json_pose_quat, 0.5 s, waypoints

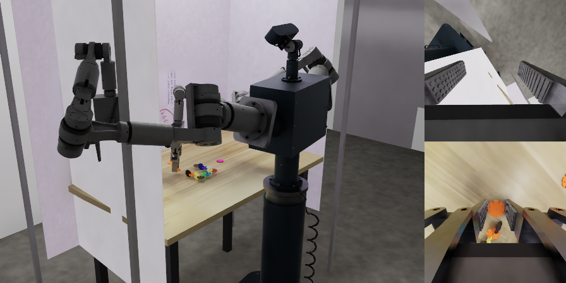R 492 -24 48, 7 4 -100, 51 -86 0, 29. L 278 505 311, 1 0 -100, 66 75 0, 81. Camera -717 1386 840, 55 -76 -34, -81 -58 0
{"right": {"position": [0.492, -0.024, 0.048], "rotation": [0.012, -0.964, -0.262, -0.038], "gripper": 0.029}, "left": {"position": [0.278, 0.505, 0.311], "rotation": [0.004, 0.354, 0.935, 0.000], "gripper": 0.081}}

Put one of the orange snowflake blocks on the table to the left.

{"right": {"position": [0.445, 0.073, 0.029], "rotation": [0.011, -0.963, -0.265, -0.044], "gripper": 0.025}, "left": {"position": [0.277, 0.505, 0.311]}}
